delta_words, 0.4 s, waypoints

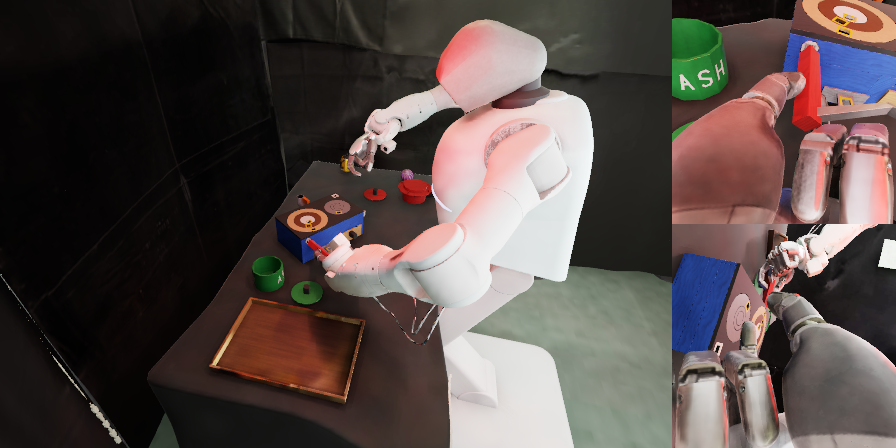R 96 606 1171, 13 43 -89, 79 -59 -17, 26, tips -44 -77 197, -42 -110 197, -24 -78 95, -3 -79 90, 15 -86 80. L -43 705 858, -60 2 80, 67 55 50, 14, tips -43 83 192, -44 107 193, -26 77 97, -6 78 92, 12 85 81. Camera 784, 0 58 82, 100 0 0

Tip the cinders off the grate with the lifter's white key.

R right 0 tipaway 0 open 3t500499500i500500500r500500500 L up 1 tipnear 4 tipleft 5 close 14t500500500i500500500
